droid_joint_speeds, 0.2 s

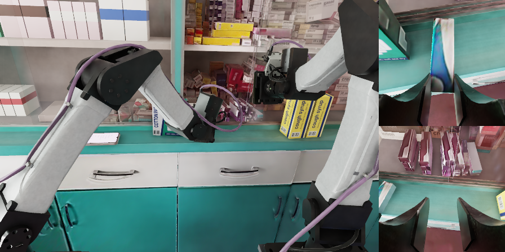R joints -6 92 51 24 -13 -4, 472 -286 155, 95 12 -28, 12 -99 -1, 40. L joints -47 134 82 24 -35 -15, 458 -99 19, 91 -16 -37, -18 -98 -2, 29. Camera -250 8 406, 89 -8 -44, -7 -100 3

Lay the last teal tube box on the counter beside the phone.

[0.00, 0.00, 0.00, 0.00, 0.00, 0.00, 0.54, -0.04, -0.14, -0.15, 0.02, -0.04, -0.02, 0.75]
